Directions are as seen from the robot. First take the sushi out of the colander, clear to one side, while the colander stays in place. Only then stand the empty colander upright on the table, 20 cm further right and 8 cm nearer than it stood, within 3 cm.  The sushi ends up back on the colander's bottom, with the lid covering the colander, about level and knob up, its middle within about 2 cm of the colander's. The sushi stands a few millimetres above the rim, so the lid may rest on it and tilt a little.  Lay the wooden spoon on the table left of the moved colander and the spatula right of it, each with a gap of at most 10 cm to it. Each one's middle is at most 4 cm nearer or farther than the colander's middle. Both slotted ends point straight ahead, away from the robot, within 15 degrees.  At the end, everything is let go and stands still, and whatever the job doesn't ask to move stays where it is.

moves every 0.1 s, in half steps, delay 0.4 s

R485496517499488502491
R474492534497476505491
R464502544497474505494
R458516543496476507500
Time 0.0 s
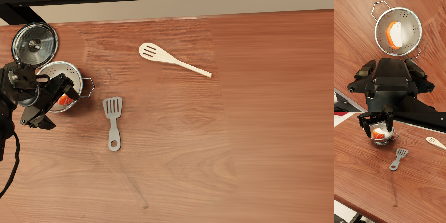C572 R421667290504600502432504427052

R471530526495486504500
R486536511
R496522503
R497508501
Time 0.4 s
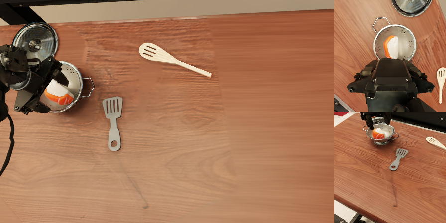C572 R416665297502600503444503417044

hold
hold
R497520501
R499538502
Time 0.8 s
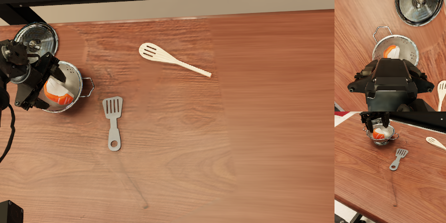C572 R414670299501600499448500415044

R501542498
R500538496499500502500
R500522496
R500508496
hold
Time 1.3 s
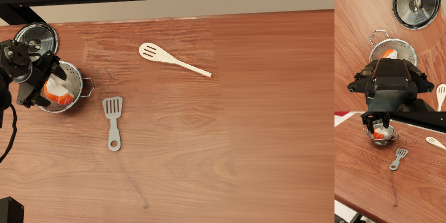C572 R413673300500600502447502415044

hold
R501502498500500500479
R501502498500500500479
R500502500500500500488
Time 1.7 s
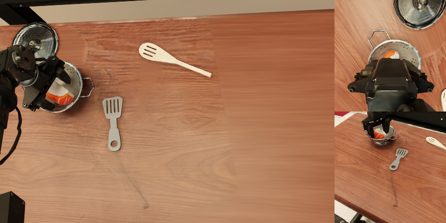C572 R413676300500600502447502415044

R500500500500500500491
R501502498500500500491
R500500500500500500491
hold
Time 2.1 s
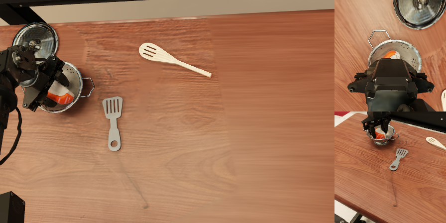C572 R413677300500600502447502415033

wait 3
R500480500
R500460500
R503440490
R503426481
R507436456
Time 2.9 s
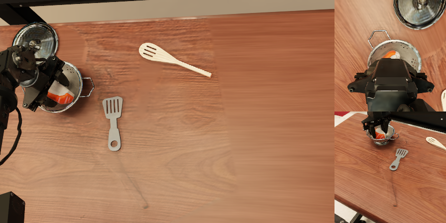C572 R413677300500600502447502415033

R513458430
R516490407
R517508401
R513528417
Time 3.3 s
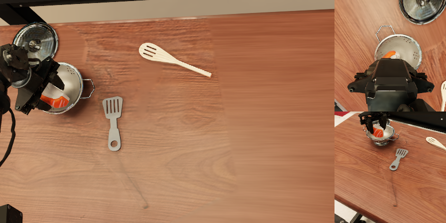C572 R414669296500600499448499415033

R509542437
R506548467
R504548484
R502538496
